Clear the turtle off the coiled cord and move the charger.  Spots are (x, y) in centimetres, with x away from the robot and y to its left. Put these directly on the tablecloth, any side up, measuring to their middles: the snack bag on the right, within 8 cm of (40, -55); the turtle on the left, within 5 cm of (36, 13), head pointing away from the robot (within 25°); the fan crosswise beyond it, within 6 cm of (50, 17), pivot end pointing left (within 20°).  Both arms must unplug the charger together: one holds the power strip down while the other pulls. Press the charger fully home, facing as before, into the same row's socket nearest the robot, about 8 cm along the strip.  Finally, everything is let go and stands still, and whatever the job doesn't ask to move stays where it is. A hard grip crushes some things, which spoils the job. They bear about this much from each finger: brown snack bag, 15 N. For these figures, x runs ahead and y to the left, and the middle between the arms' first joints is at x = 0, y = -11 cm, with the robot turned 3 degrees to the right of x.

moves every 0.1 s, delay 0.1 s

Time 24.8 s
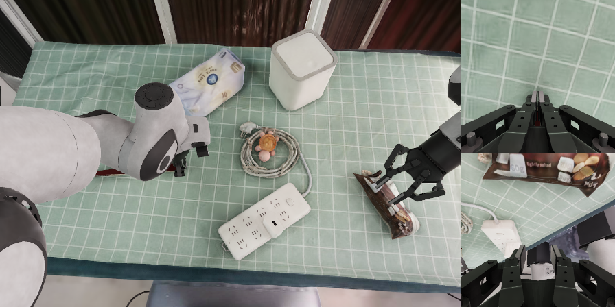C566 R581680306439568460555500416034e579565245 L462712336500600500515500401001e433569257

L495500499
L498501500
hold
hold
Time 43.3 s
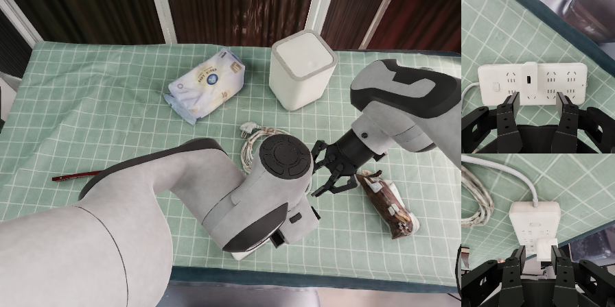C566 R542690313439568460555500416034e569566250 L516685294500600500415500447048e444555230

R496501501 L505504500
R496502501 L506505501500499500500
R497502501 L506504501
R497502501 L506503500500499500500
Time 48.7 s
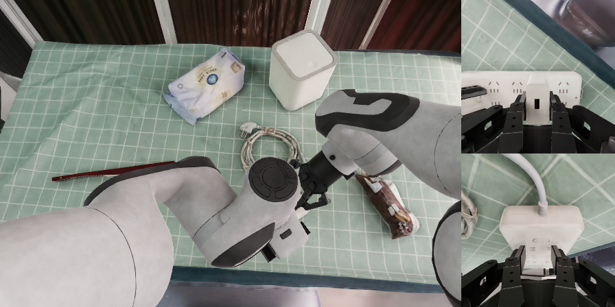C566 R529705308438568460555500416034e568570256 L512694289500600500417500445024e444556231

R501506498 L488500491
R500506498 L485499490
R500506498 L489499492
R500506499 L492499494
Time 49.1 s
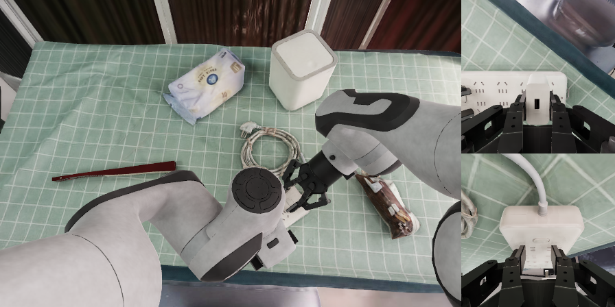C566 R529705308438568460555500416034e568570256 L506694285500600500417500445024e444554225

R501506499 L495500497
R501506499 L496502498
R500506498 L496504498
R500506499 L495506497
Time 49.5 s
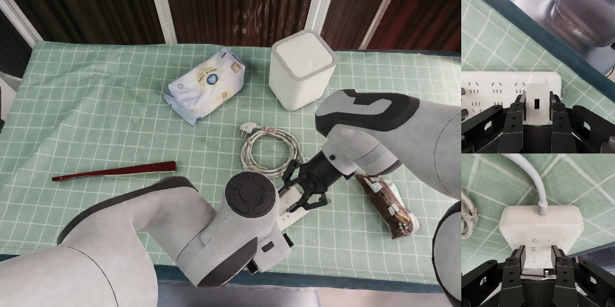C566 R529705308438568460555500416034e568570256 L505694284500600500417500445024e444553223

R501506498 L495506497
R501506499 L496505498
R501506498 L498503499
R500506499
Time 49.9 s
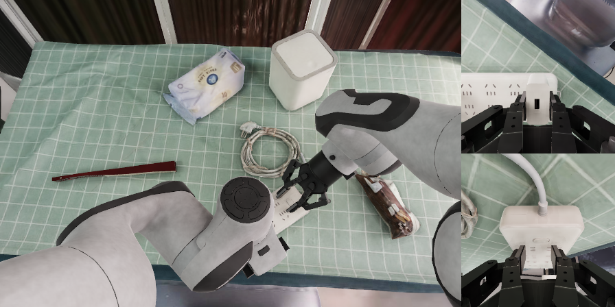C566 R529704308438568460555500416034e568570256 L503696283500600500417500445024e444553224

R500506499
R501506499
R501506498
R500506499
R500506499
R501506499
R501506498
R500506498
R500506499
R501506499
R501506499
R500506498 L499504500
R500506499 L498508501
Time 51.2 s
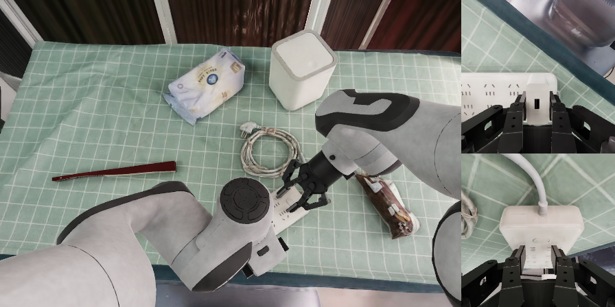C566 R529704308438568460555500416034e568570256 L503696283500600500417500445024e444553224

R501506498 L498507501
R501506498 L499506501
R500506498 L500505500
R500506498 L500505499
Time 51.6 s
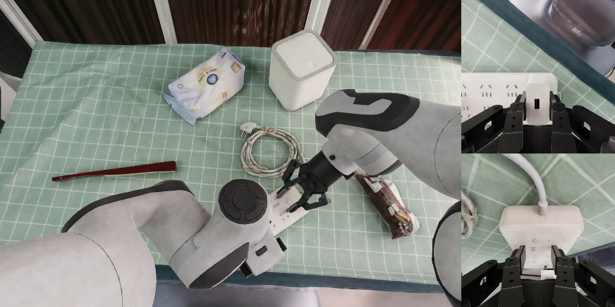C566 R529704308438568460555500416034e568570256 L503699283500600500417500445024e443554227

R501506499 L500505500
R501506498 L500504501
R500506498 L500506500
R500506499 L500507500
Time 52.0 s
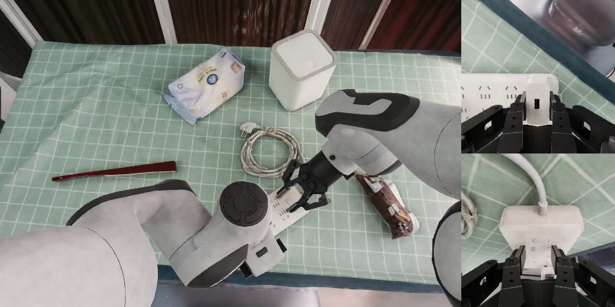C566 R529704308438568460555500416034e568570256 L503701283500600500417500445024e443555229

R500506498 L499506499
R501506499 L500504500
R501506499 L500500500
R500506499
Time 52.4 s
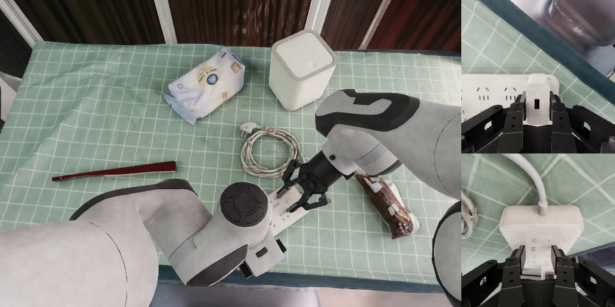C566 R529704308438568460555500416034e568570256 L503702283500600500417500445024e443555231

R500506498
R501506498
R501506499 L500500500500500500531
R500506499 L500500500500500500531
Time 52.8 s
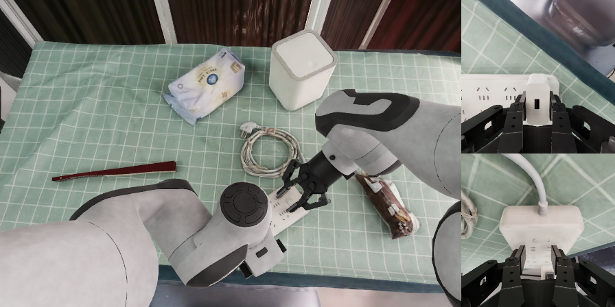C566 R529704308438568460555500416034e568570256 L503702283500600500417500445024e443555231

R500506499 L500500500500500500531
R501506499 L500500500500500500523
R501506498 L500500500500500500515
R500506499 L500500500500500500506
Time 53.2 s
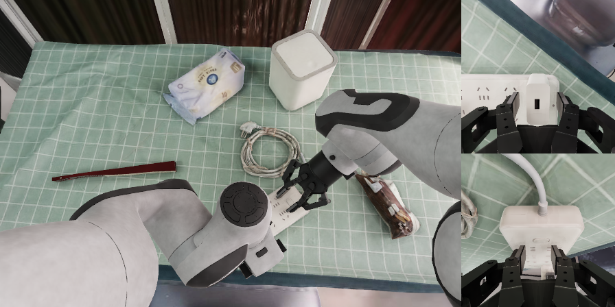C566 R529704308438568460555500416034e568570256 L503702283500600500417500445052e443555230

R501506499
R501506499
R500506499
R500506499
R501506499
R501506499
R500506498
R500506498
R501506498
R501496499 L500491500
R501485500 L500481500
R510469506 L499465499
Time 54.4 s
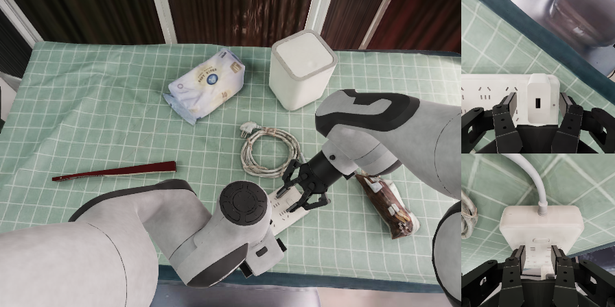C566 R529704308438568460555500416034e567569255 L503700283501600500417501445055e444555228

R519458511 L498456498
R529459516 L498454498
R530466517 L499456499
R522476513 L499467499
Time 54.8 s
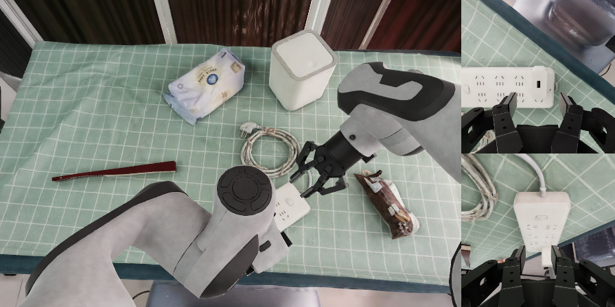C566 R537688314438568461554501416034e567565249 L503682283501600501417501445055e443551209

R515481508 L498477499
R507492502 L498491499
R503497499 L499498499
R501500498
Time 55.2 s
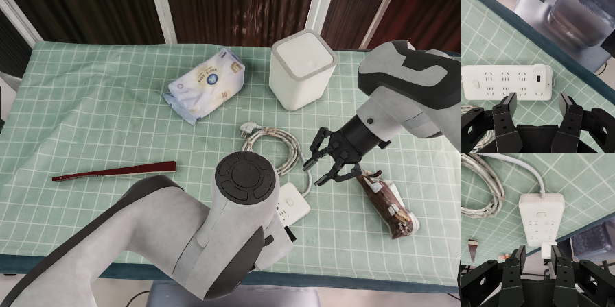C566 R542682317438568460555501416034e569565249 L503674283501600500417501445055e442551200

R501500498
hold
hold
hold
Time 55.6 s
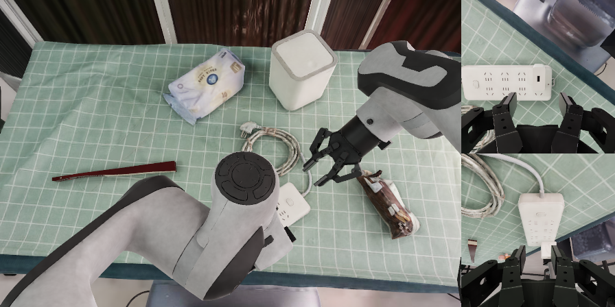C566 R542682317438568460555501416034e569565249 L503674283501600500417501445055e442551200

hold
hold
hold
hold
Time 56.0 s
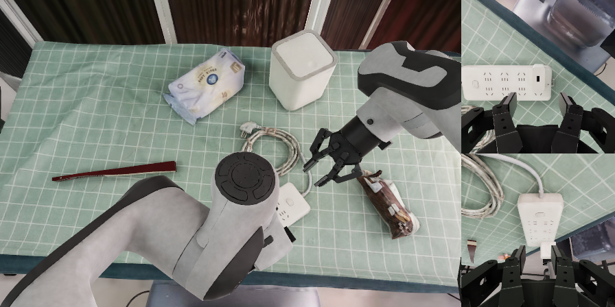C566 R542682317439568460555500416034e569565249 L503674283500600500417500445055e442551200

hold
hold
hold
hold
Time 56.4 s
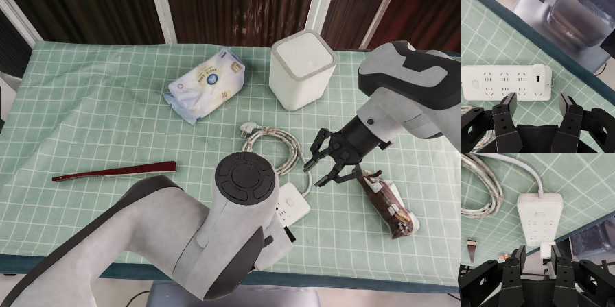C566 R543682317439568460555500416034e569565248 L503674283500600500417500445055e442551200

done
